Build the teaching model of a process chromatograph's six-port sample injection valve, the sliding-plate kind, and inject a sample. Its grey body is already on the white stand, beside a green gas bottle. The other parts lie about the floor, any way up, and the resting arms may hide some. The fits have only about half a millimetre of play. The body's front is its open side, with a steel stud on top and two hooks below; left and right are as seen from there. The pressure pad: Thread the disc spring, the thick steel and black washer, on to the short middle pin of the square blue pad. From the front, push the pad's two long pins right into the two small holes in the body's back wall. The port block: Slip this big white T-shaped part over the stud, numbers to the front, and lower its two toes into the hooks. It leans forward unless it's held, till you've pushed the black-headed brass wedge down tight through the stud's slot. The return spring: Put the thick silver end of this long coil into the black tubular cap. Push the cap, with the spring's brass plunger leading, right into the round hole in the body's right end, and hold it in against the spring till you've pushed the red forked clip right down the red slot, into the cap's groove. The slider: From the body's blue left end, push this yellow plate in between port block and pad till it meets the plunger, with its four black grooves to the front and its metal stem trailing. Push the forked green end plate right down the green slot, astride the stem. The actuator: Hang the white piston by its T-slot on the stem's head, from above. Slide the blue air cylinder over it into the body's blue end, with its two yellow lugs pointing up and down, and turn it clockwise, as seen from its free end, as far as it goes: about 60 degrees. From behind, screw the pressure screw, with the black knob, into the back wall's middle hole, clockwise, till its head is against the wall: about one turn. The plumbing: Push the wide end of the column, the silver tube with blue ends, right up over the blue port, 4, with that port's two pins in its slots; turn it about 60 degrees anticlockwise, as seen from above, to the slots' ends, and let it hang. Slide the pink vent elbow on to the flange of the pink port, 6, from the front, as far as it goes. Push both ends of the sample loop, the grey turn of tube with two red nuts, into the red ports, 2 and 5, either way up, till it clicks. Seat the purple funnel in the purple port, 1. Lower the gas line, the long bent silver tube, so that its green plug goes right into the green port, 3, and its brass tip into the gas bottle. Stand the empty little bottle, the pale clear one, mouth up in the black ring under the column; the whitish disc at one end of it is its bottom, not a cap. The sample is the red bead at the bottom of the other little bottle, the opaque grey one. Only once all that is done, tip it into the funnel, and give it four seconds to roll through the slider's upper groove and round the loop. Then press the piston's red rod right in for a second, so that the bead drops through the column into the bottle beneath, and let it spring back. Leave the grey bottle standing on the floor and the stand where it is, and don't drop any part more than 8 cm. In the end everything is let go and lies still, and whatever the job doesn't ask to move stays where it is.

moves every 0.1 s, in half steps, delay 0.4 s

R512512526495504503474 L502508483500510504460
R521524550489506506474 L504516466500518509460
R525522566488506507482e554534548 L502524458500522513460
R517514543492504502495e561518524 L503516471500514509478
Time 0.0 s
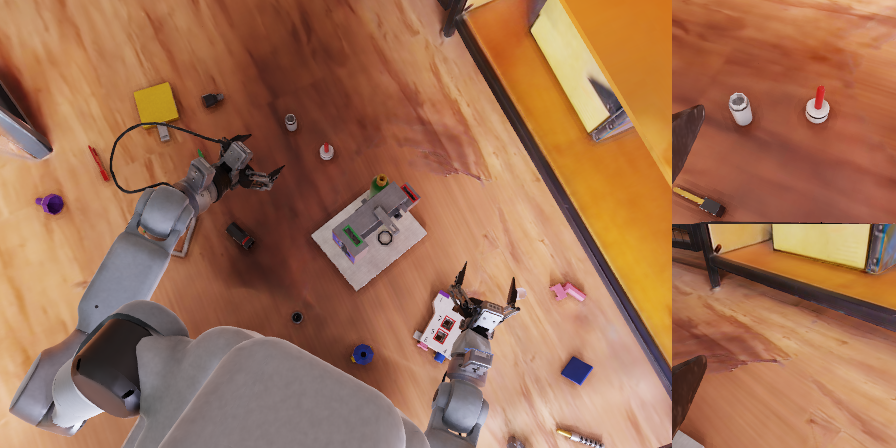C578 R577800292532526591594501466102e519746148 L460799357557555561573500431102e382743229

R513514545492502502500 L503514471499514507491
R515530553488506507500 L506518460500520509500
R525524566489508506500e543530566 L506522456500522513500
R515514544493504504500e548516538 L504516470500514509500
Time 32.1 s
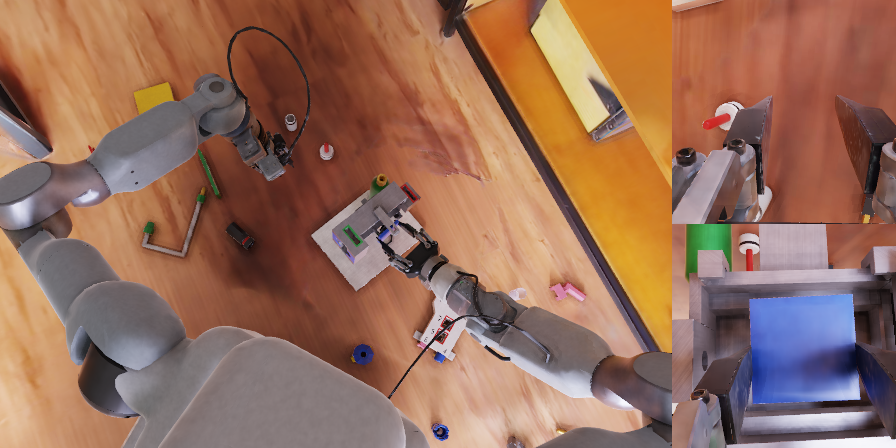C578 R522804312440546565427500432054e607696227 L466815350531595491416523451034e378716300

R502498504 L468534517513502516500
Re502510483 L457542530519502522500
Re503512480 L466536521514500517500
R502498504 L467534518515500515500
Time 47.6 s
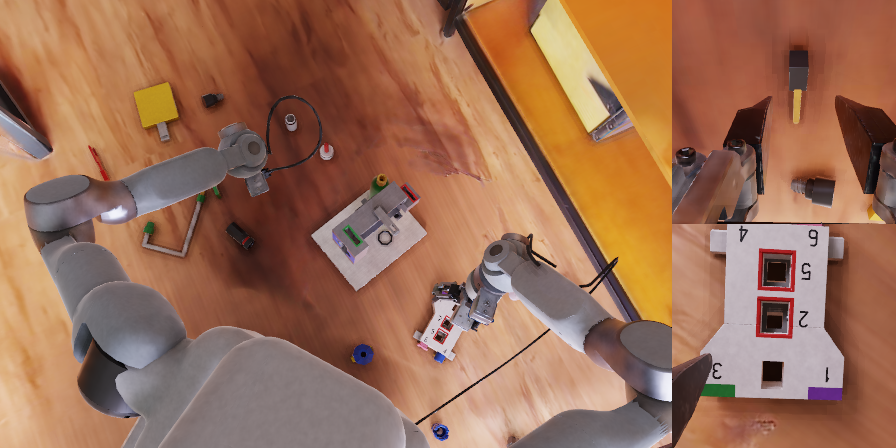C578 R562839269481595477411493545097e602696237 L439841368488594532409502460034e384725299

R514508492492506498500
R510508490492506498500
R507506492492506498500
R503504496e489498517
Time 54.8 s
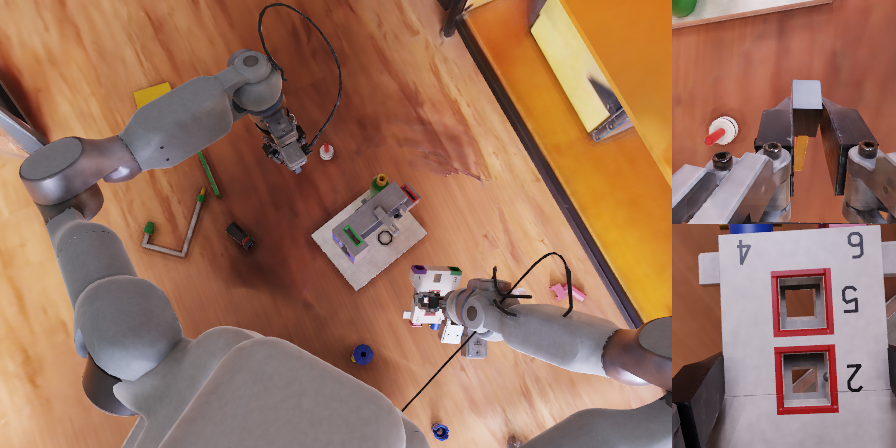C578 R548827278478596519402478500076e604678239 L474805346519595477415505448014e389715310

R488476520519488501490 L526460477485496494490
R485472522520486503490 L539452472484496491490
R490484510510492501490 L525472484490498494490
R492482514512492500490 L525470484490498494490e504474516
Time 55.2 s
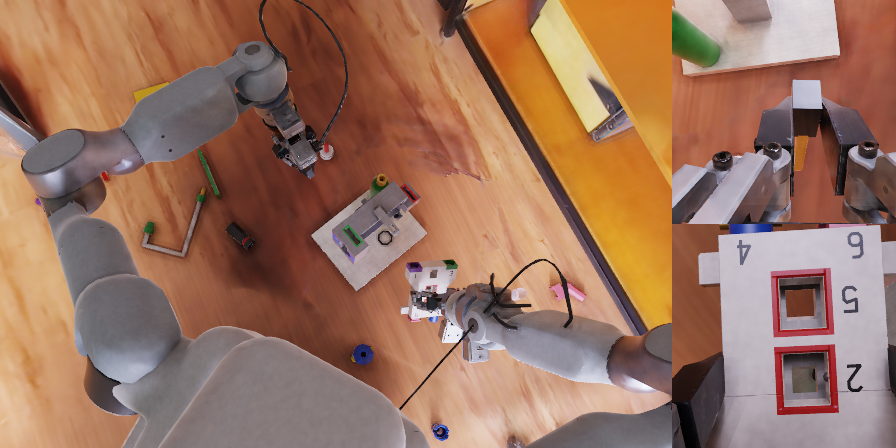C578 R545823281475593528403478489076e605676237 L482797341526591467416505446014e391713313

R485476519519486501490 L534458475484496491490e503468519
R485472522520486503490 L537450475484498491490
R492482511511492503490 L518474488491498496490
R492482514513492502490 L524472485490498494490
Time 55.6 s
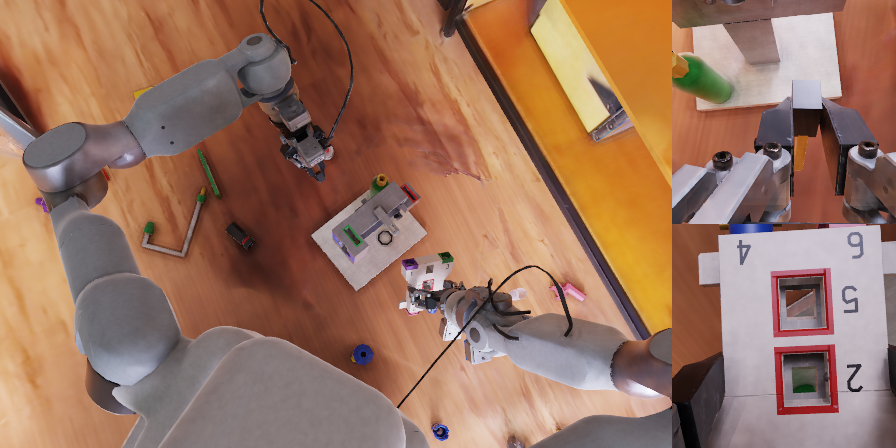C578 R543820284472589536405479479076e606675236 L488789336532585459417504444014e392711315

R488476520519488501490 L534458475484496491490e505478513
R485472522522486502490 L543450470483496489490e509474516
R492484511513492502490 L518474488492498498490
R492484511513492502490 L522476481491498496490
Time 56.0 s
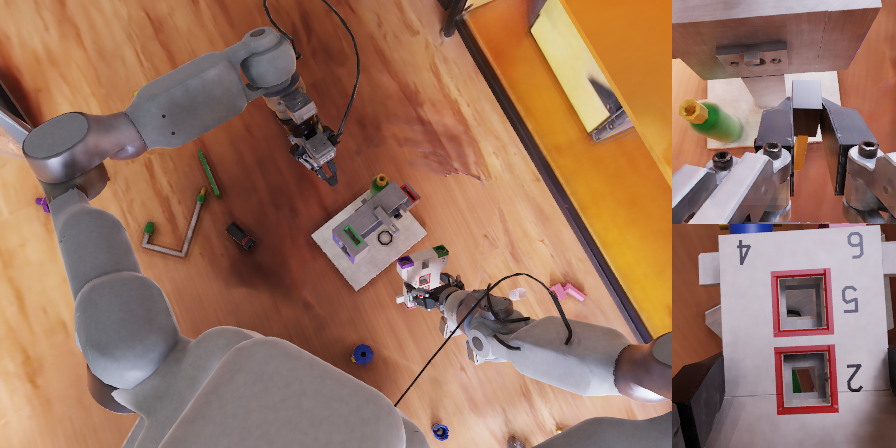C578 R541816287468584543407481468076e606674235 L495782331538579451419503442014e394707318

R488476520517488502490e497494504 L539464467484498491490
R487474523520486503490e497496504 L547458461483498489490e512492509
R492482515512492500490 L526478477490498494490e506482511
R493484513512492500490 L524486478490498494490
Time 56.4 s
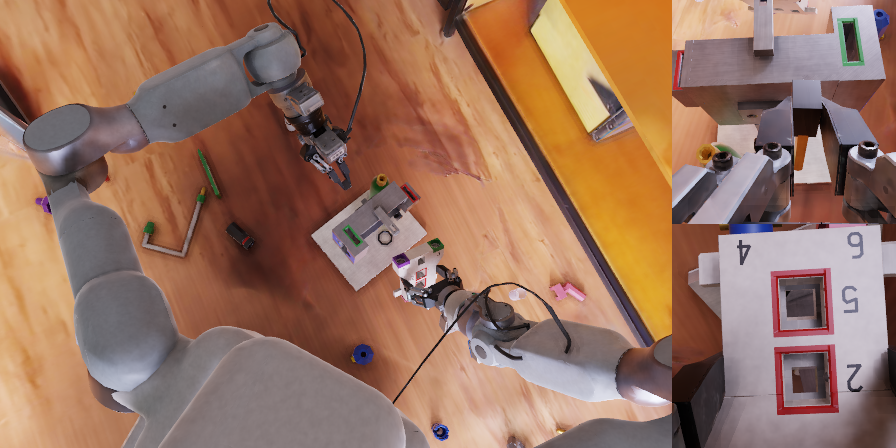C578 R538812290463578550411484458076e607674235 L502774327543571445420502440014e395705320

R485476519519486501490 L540478465484498491490
R486476521520486503490 L546478459484498491490
R494484515512492500490e508510482 L531488474488498495490
R495488512510494501490e510512476 L524494478491498496490e510496506
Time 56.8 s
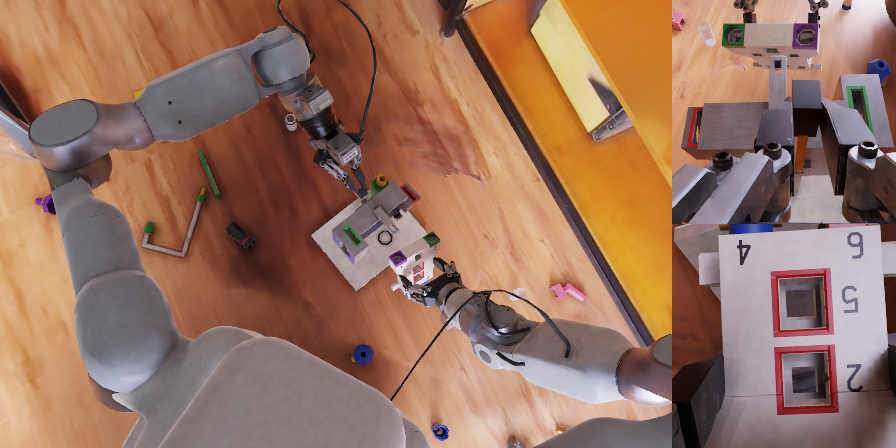C578 R536808294458572555414488450076e606674235 L509767321549562439422501438014e397704321

R492482515511494503490 L526494477490498494490e511494508
R492484514510494501490 L522498477491500496490
R494486515510496501490 L519498481494500497490
R495486512508496502490e509512475 L516498487494500497490
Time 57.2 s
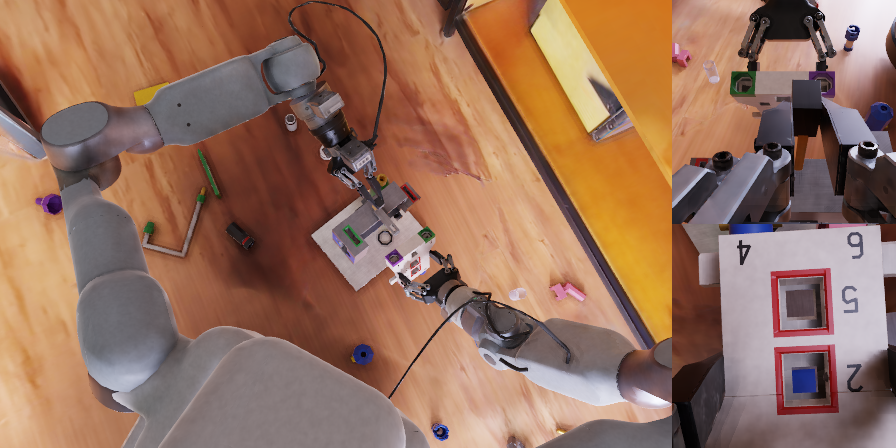C578 R534805296453566558419494442076e607675234 L517763314553553434423499437014e400706321

R499488510507498501490e512514471 L511498487494500497490
R500490512505500502490 L509500488
R497490511504498500490 L510498490496498497490e503490505
R496488509505496502490 L512496489e506490506
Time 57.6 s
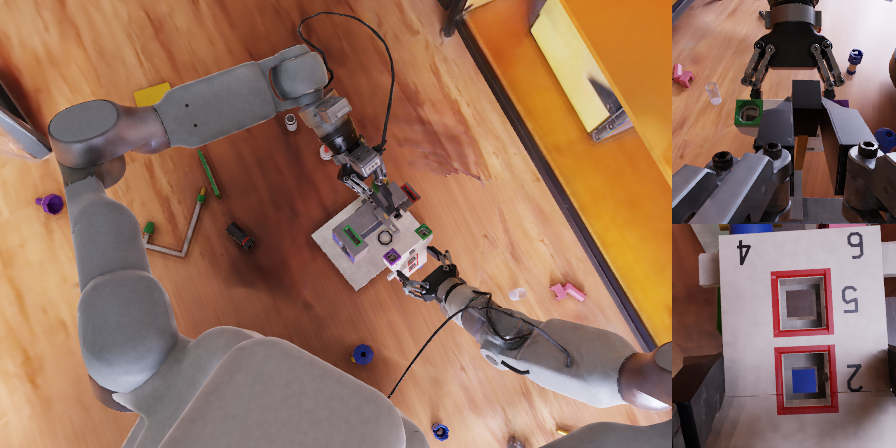C578 R532803298449562560422496438076e608676232 L522762310556547431423498436014e402706322

R496488509507496501490e508510477 L508500489497500499490
R498492508e508510477 L505498493
R501494506 L502500495
R500494504 L498502496
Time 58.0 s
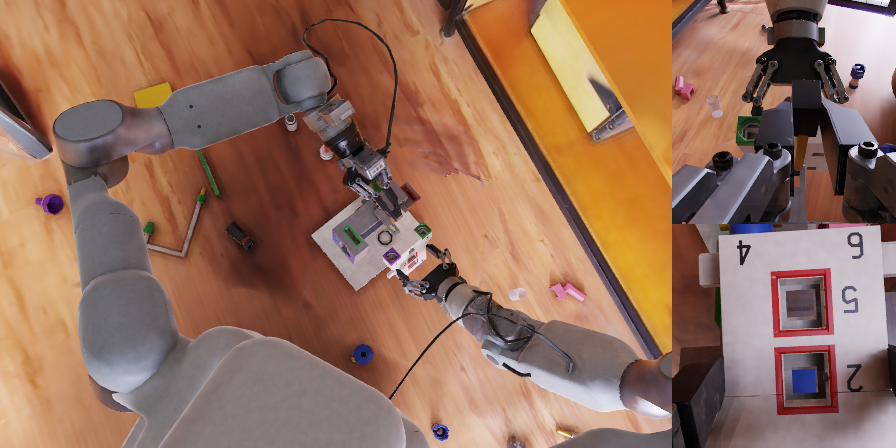C578 R532802299448560561423498436076e609678229 L525761308557543431424497435014e403706323

R500494504
R500494504
R500494504
R500494504
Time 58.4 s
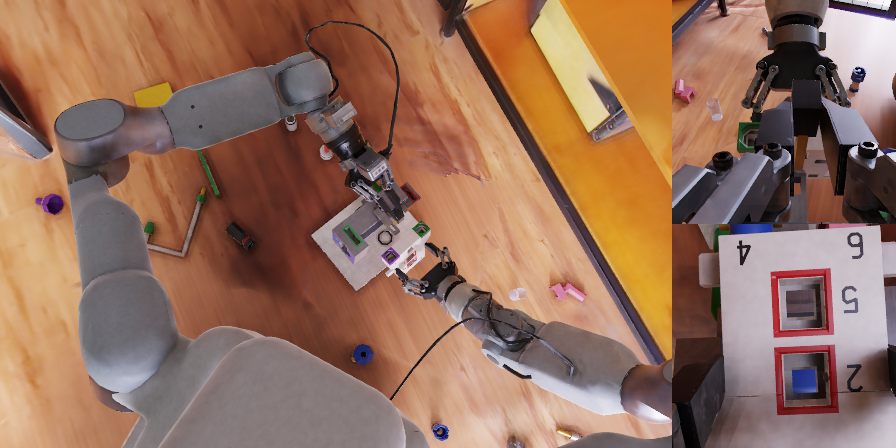C578 R531801299447559561424499435076e610679227 L526761308558543430424497435014e403706323

R500494504
R502496504
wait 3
R495498507502500504490
R489498513505500504490
R487502514505500504490
R486502512505500504490e501528490
R491502509e504526482
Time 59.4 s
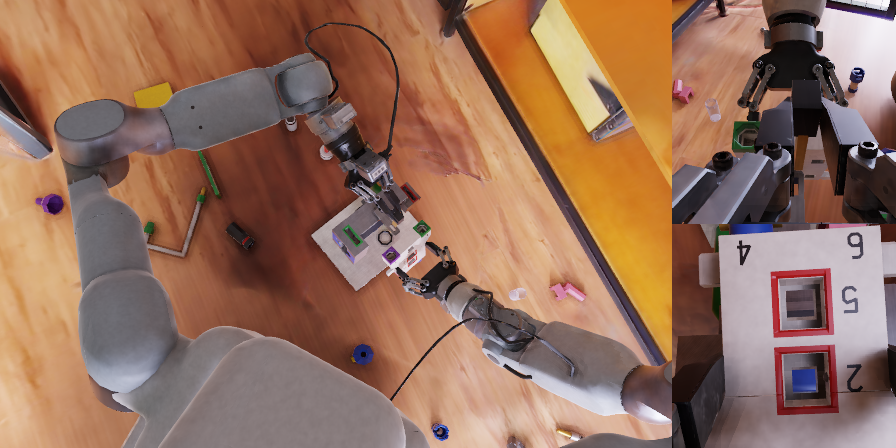C578 R531801300447558562424499435076e610680227 L525761307557543430424497435014e403706323

R494502506
R493502508501500502490
R493502508
R492500507e501514490
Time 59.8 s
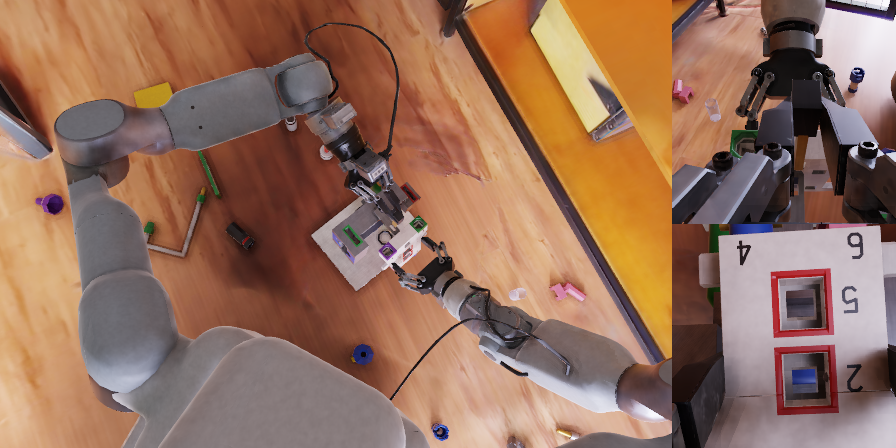C578 R529801303445555563424499435076e610683226 L525761307557543430424497435014e403706323

R491500505e502514487
R494500506
R495500503
hold
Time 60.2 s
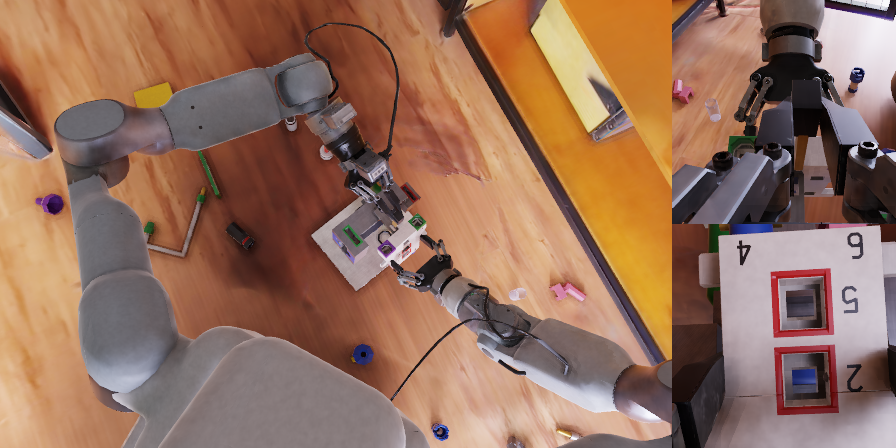C578 R528801304445554564424499435076e610685225 L525761307557543430424497435014e403706323

hold
hold
R490502507507500505490
R486502517513500511490
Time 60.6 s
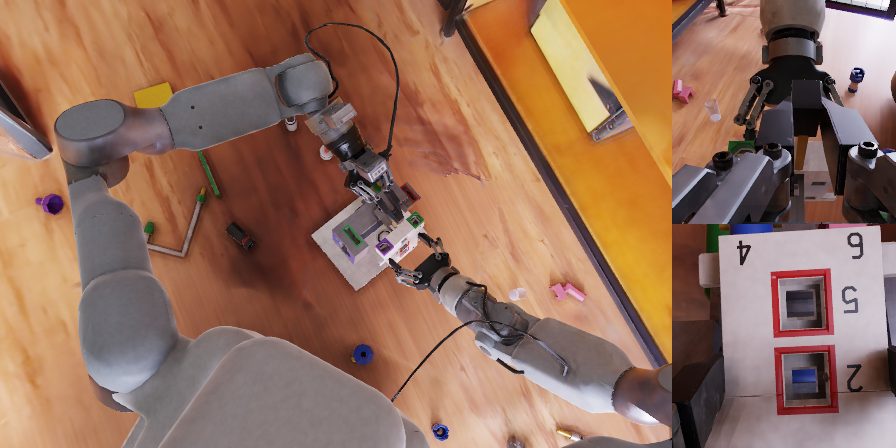C578 R527801305445554564424499435076e610687224 L525761307557543430424497435014e403706323

R486506517514500513490
R486506517516500512490e494558481
R486502517512500509490e496550472
R487494514506500506490
R486492517
R486494517e499518489
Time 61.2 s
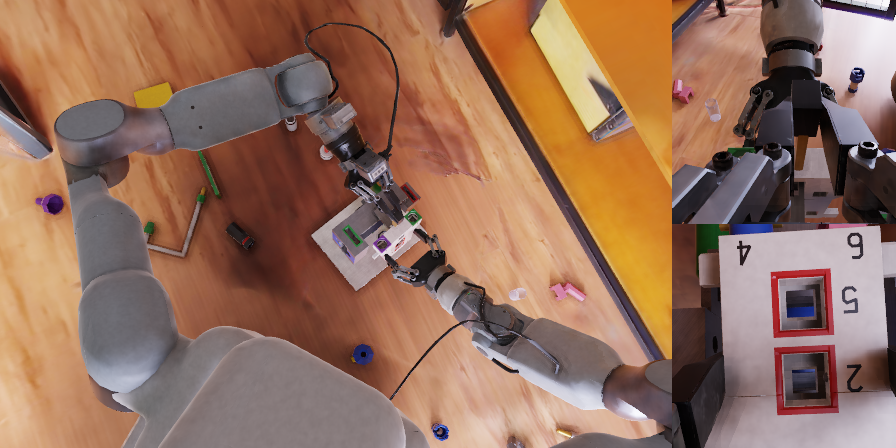C578 R524801308441544568424500435076e609692225 L525761307557543430424497435014e403706323

R487500514e498524483
R489502513
R491506512
R491508509
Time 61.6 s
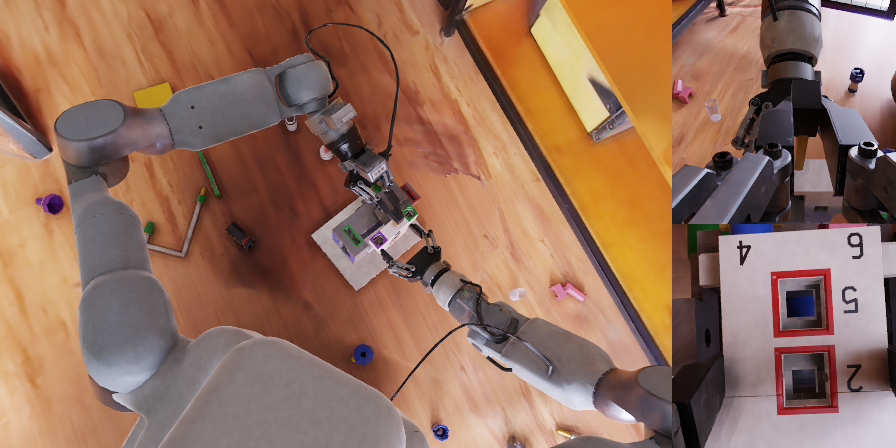C578 R522800311440539570424500435076e608698222 L525761307557543430424497435014e403706323

R491508509e494522489
R493508508e497524486
R496508505
R496512502
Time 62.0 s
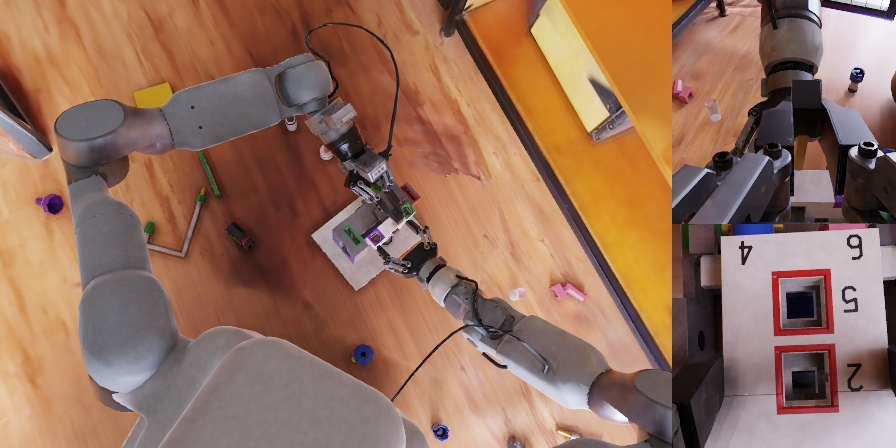C578 R520801313440539570424500435076e607702221 L525761307557543430424497435014e403706323

R498516501
R500518500
R499514498e496518489
R499508498e499514485
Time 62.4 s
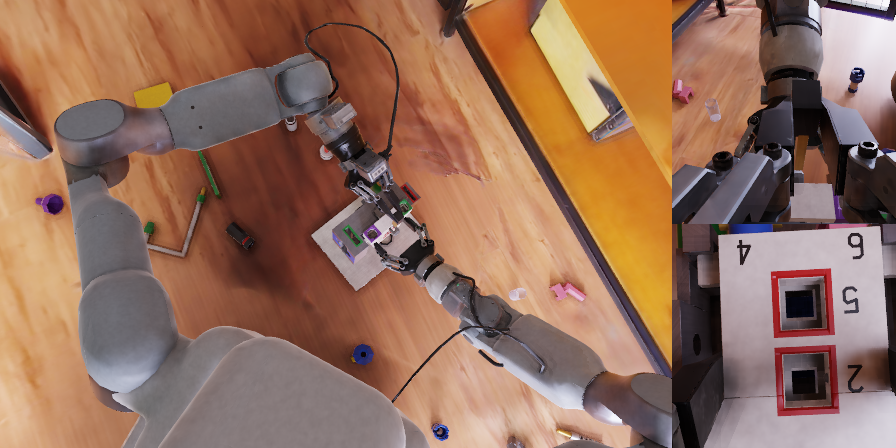C578 R519802315440538570424499435077e607705219 L525761307557543430424497435014e403706323

R499508498
R499508498
R499508498
R499508498
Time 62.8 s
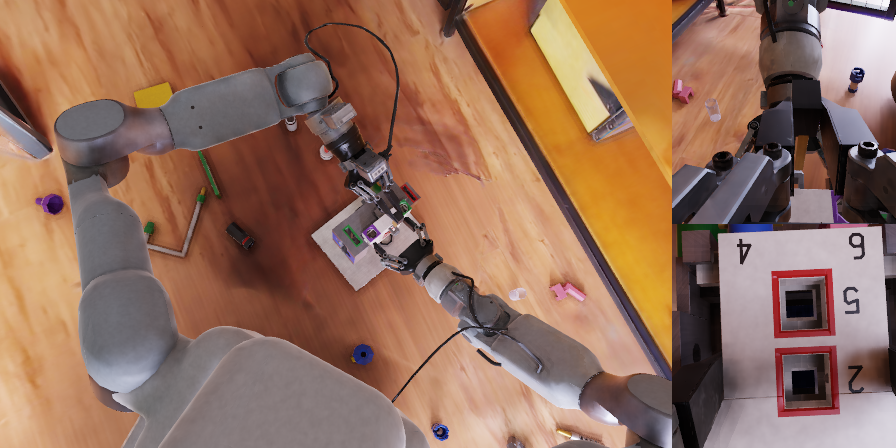C578 R519803315439538570424500435077e606706219 L525761307557543430424497435014e403706323

R499508498
R499508498
R499508498
R499508498
R499508498
R499508498
R499508498
R499508498 L500508500
R499508498 L501516502
R499508498 L501522502
R499508498 L501526502
R499508498 L501526502
R499508498 L501524502500498500490
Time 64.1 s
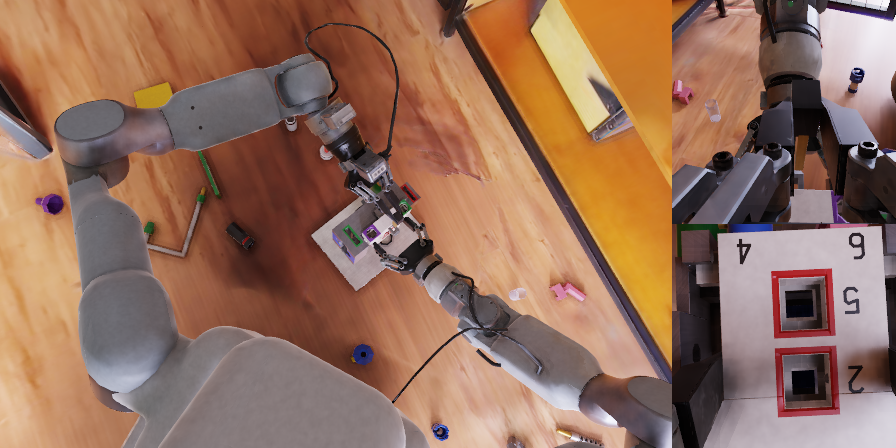C578 R519803315439538570424500435077e606707218 L525762307558542430424497436014e403707323

R499508498 L501516502
R499508498 L500516500e506492506
R499508498 L501516502e508492507
R499508498 L499512503
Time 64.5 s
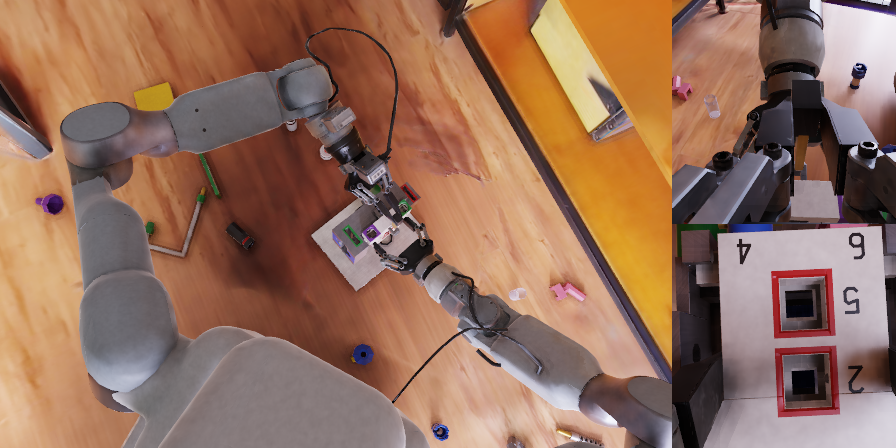C578 R519803315439538570424500435077e606707218 L526766307558542430424498435014e404708322

R499508498 L502508504
R499508498 L502508504
R499508498 L501510502
R499508498 L500512500
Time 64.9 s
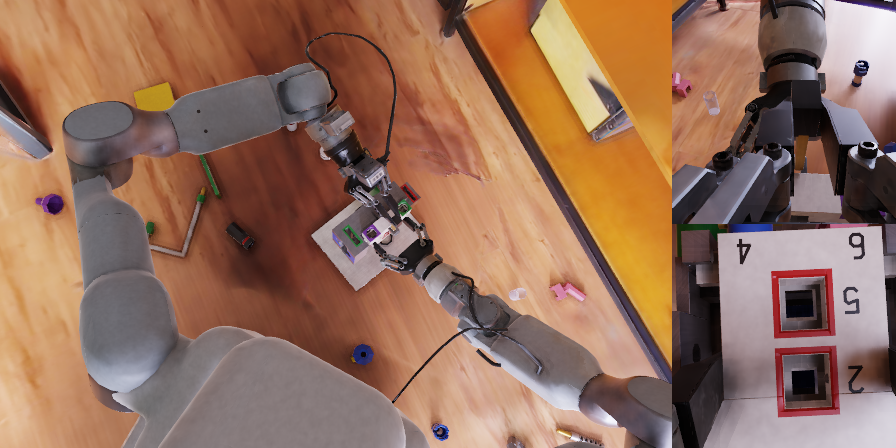C578 R519803315439538570424500435077e606707218 L525769307558542430424497435014e405708323

R499508498 L500510500
R499508498 L500506500
R499508498 L501504502
R499508498 L500504500
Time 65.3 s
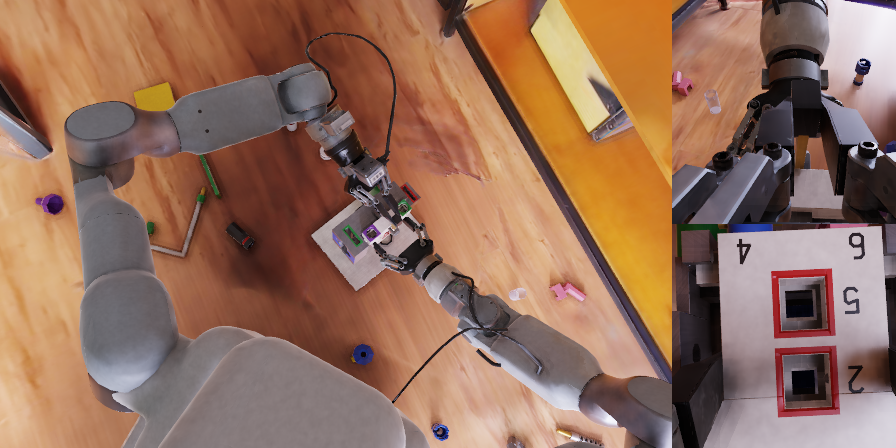C578 R519803315439538570424500435077e606707218 L526770308558542430424498435014e405708323

R499508498 L500504500
R499508498
R499508498
R499508498
R499508498
R499508498
R499508498
R499508498
R499508498
R499508498 L502506499
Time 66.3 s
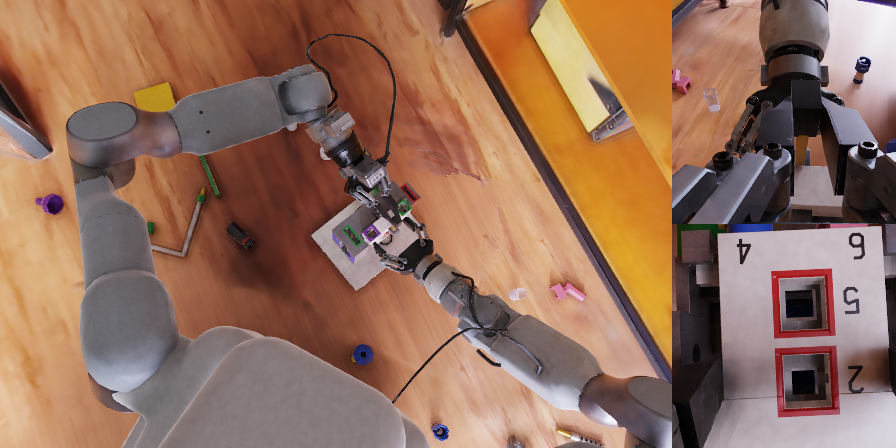C578 R519803315439538570424500435077e606707218 L526771308558542430424497435014e406708323

R499508498 L502512499503500501490
R499508498 L500516500
R499508498 L500514500504500503490
R499508498 L502514499
R499508498 L499514498504500503490
R499508498 L500508500
R499508498 L500506500501500502514
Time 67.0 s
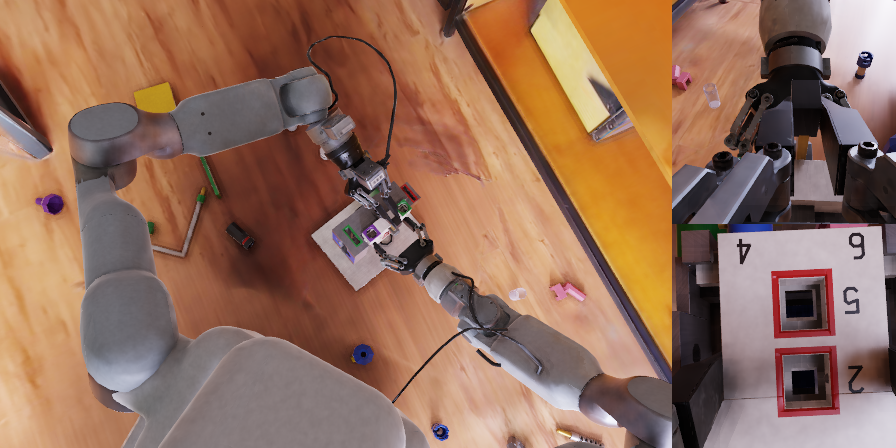C578 R519803315439538570424500435077e606707218 L526774308558544431424498435014e406709323

R499508498 L500504500501500502505
R499508498
R499508498
R499508498
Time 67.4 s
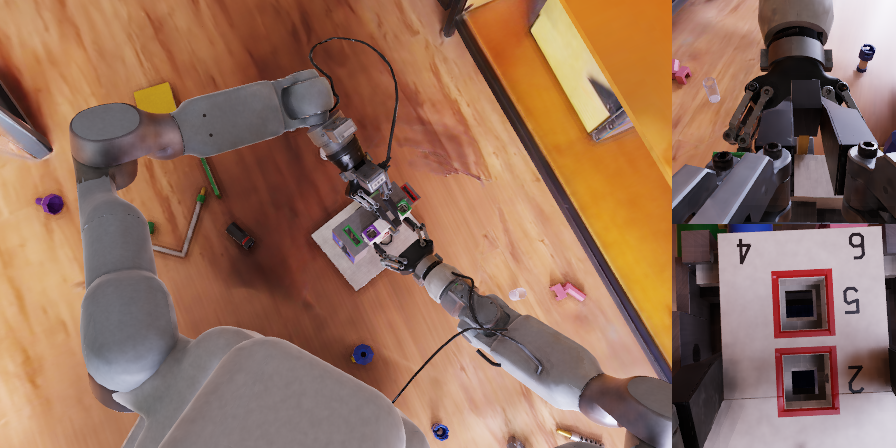C578 R519803315439538570424500435077e606707218 L526775307558545432424498435014e406709323

R499508498
R499508498
R499508498 L498502501
R499508498 L500506500
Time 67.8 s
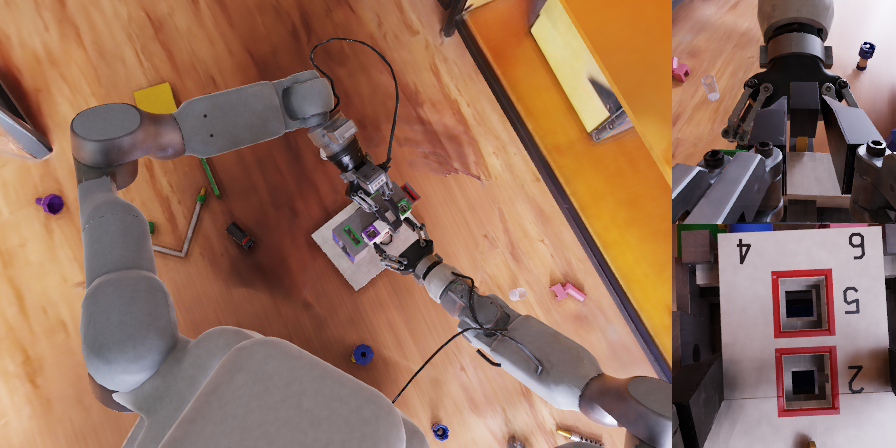C578 R519803315439538570424500435077e606707218 L526776307557546432424498435019e406709323

R499508498 L500506500500500500482
R499508498 L500504500500498500482e500492504
R499508498 L500502500500498500487e499492503
R499508498 L499502498501500502487
R499508498 L500502500500500500487
R501508497 L500506500
R501508497 L500510500
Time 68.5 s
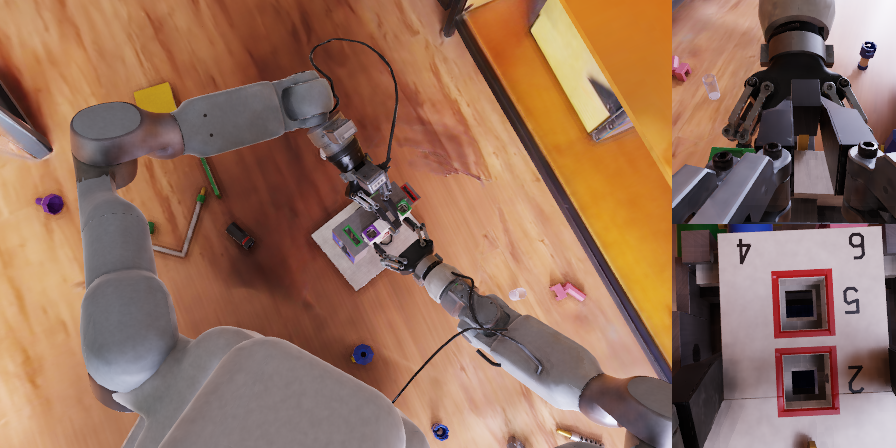C578 R519803315439538570424500435077e606707218 L526776307558546432424498435014e406708323

R499508498 L500512500
R499508498 L500516500
R501508497 L500514500
R501508497 L500514500
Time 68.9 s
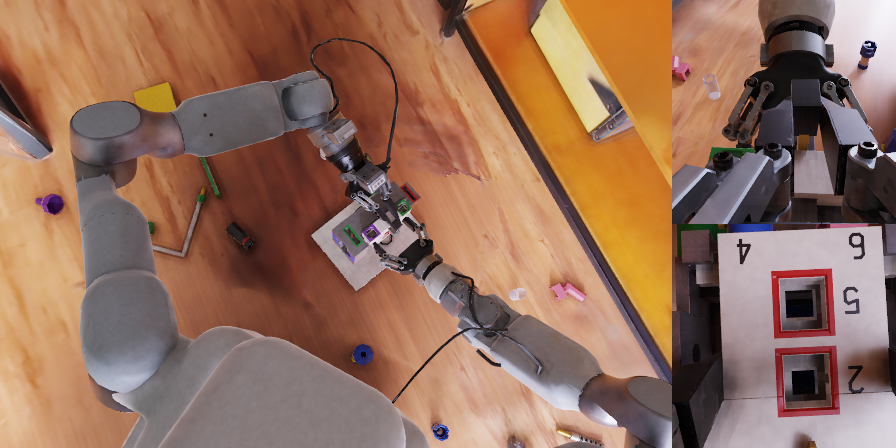C578 R519803315439538570424500435077e606707218 L526776307558546432424499435014e406708323

R499508498 L500514500
R499508498 L500514500
R501508497 L500514500
R501508497 L500514500
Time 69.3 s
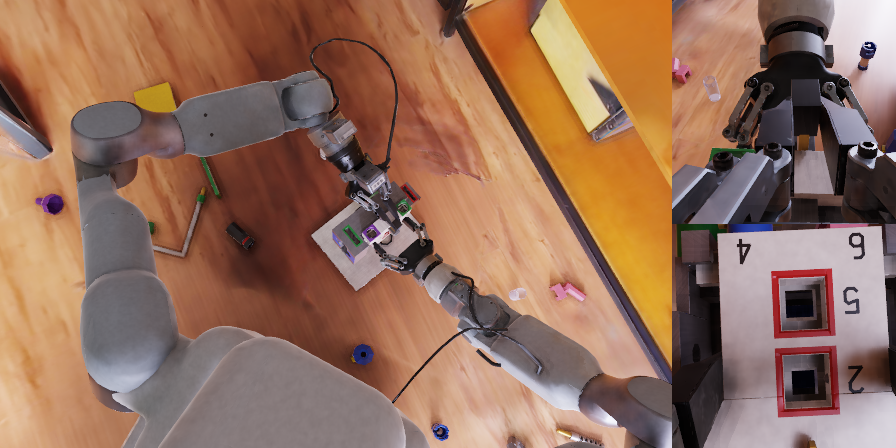C578 R519803315439538570424500435077e606707218 L526776307558545432424499435014e407708323

R499508498 L500514500
R499508498 L500514500
R501508497 L500514500
R501508497 L500514500
R499508498 L500514500
R499508498 L500514500
R501508497 L500514500
R501508497 L498508501
R499508498 L498502501
R499508498 L498500501
R501508497497500499514 L500502500501500502514
R501508497497500499510e499508489 L500502500501500502510
R499506498500500500508e499510489 L500500500500500500508
R503504496
R504506495
R505506497
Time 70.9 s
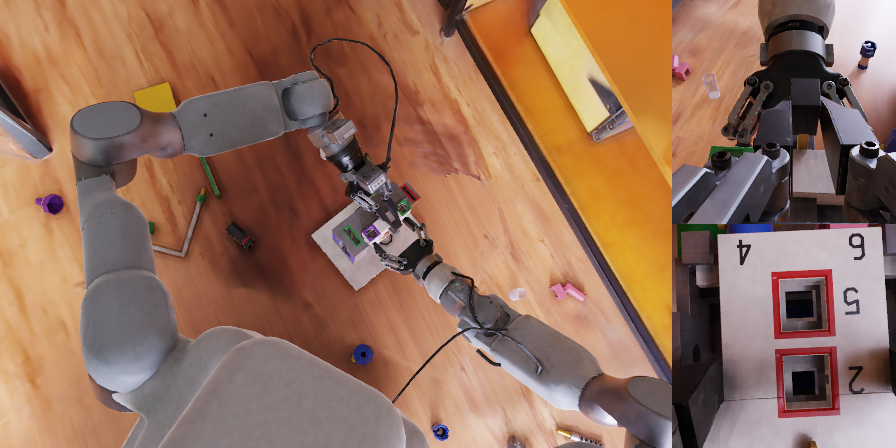C578 R519803315439538570424499435081e606707218 L526777307557546432424498435019e407708323

R503506496
R503506496
R503504496
R503504496
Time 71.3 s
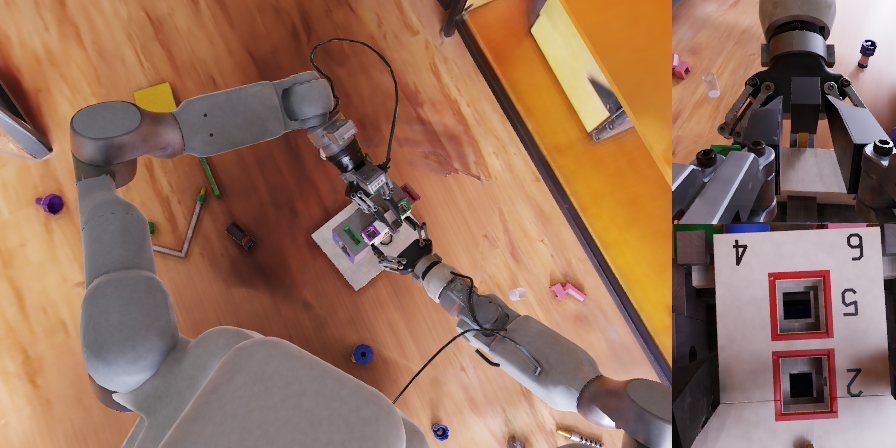C578 R519803315439538570424500435086e606708217 L526777307557546432424498435023e407708323

R503504496
R503504496
R503504496
R503504496
R501504497
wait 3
R509500488489496492500 L491494509
R518498479480492484500 L483488519
R522486481481492481500 L466484537503500505500
R515484481481490483500 L453482548505500509500
R512488480483492486500 L453482548507500508500
R513500477482498485500 L448502538510500515531
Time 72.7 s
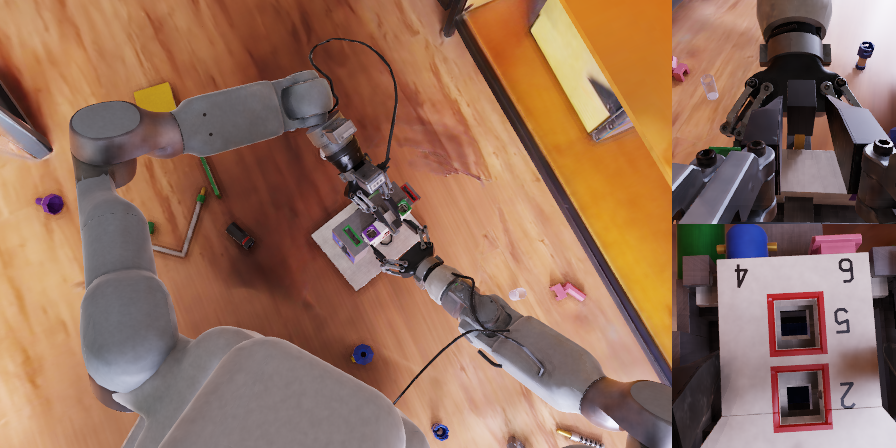C578 R520805313440545566425499434086e607706216 L525776308557546432424498435023e406707323

R510516465479500482500 L440518528515502524530
R504512470483500486500 L450516516511502521521
R505516472486504487460 L452520512511500519505
R509526466484508484460 L440532512512498523500
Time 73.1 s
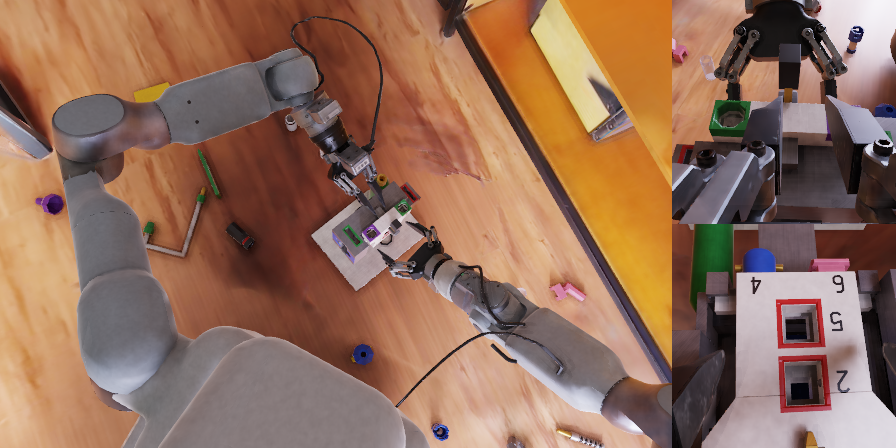C578 R525804308444561556428499430086e610697216 L516773316554551433424496435028e402703324

R502524462482506485465 L442530511511498521500
R500520462483504486484 L449532503513498520500e477470496
R507522462484504484494 L446540497513496520500e475472496
R508526457484504484500 L442544493513496520500
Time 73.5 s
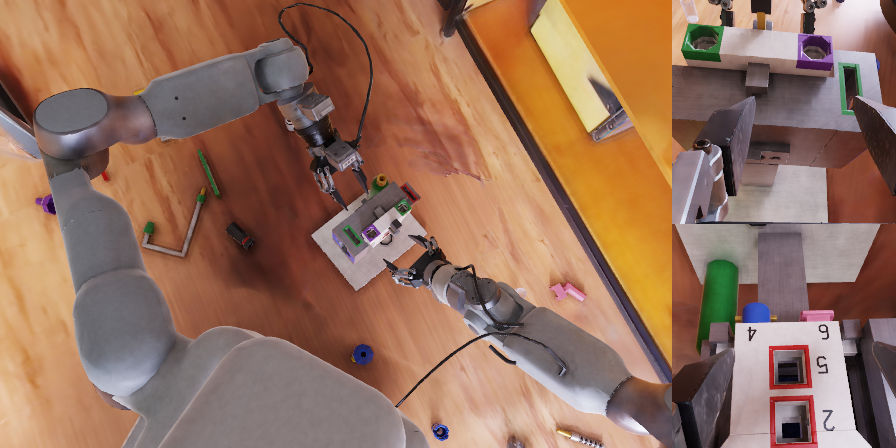C578 R528809302454574549426499433066e611694217 L504778320545565438425489435053e398698323

R511524458486504483500 L445548487515496519500
R518526454487504480500e494498519 L451548481517498518500
R519528451487502480500e494500522 L451550477515498519500
R509516470492500489500 L470530482508500511500
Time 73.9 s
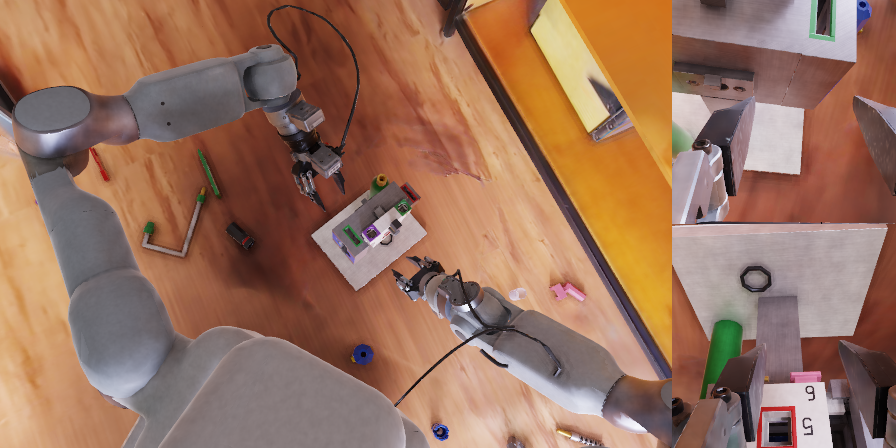C578 R530815293466585541423500436041e610694219 L493785322536576446429485431053e393693322

R516518471496500489500 L472532481509498509500
R532528458496500480500 L463548486517496514500
R536538444492500477500e493504520 L453558476516498516500
R515522465494498489500e494496526 L472534479507500510500
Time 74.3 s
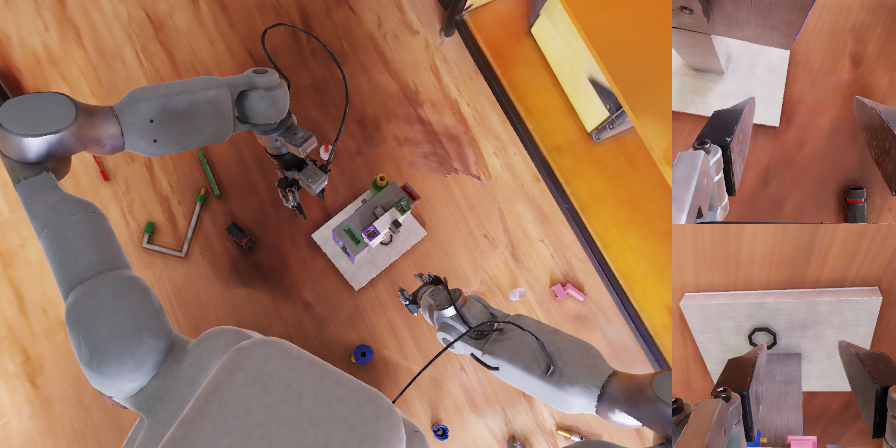C578 R535820285479592534421505438041e609694222 L483795320526586456433483428053e388692320

R520522471496496489500 L473534483509498509500
R537528464498496483500 L466548491517494514500
R541538450497494481500 L456556478516494516500
R525526466496496489500e493500524 L473534483509498509500
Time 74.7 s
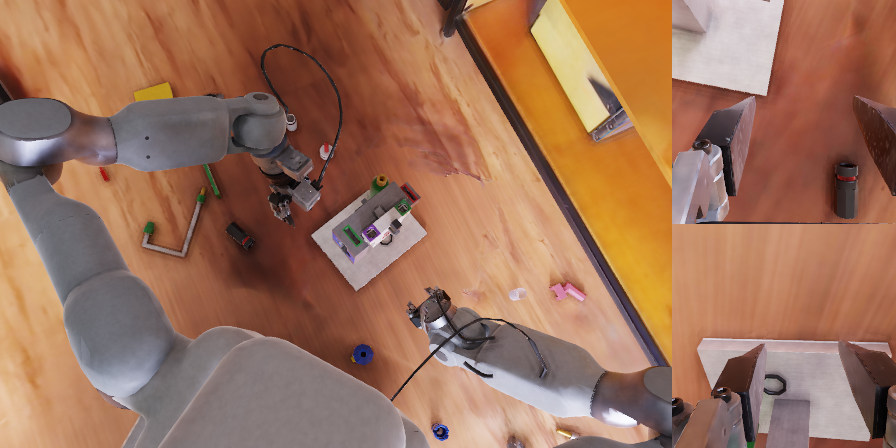C578 R541826277492595531422513439041e608696223 L476804317520592465436485425053e386692318

R527524467496496489500e489494531 L471536484509498509500e492514489
R541526466499492485500 L461550496518494513500
R551534452495494482500 L455558484517494514500
R530522468496496489500 L472534486509498509500
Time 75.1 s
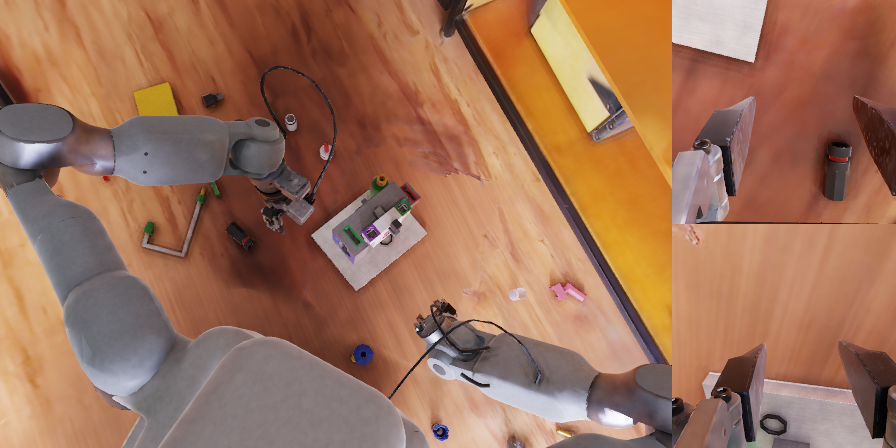C578 R547831270501596529426520436041e608697224 L470812316513596476440488421053e385693317

R528518469495494491500e493494524 L469534489507498510500
R542520461494492489500e492490527 L459544500516496512500
R557522453492492486500 L445556491516496516500
R537514471496496489500 L466536489507500510500
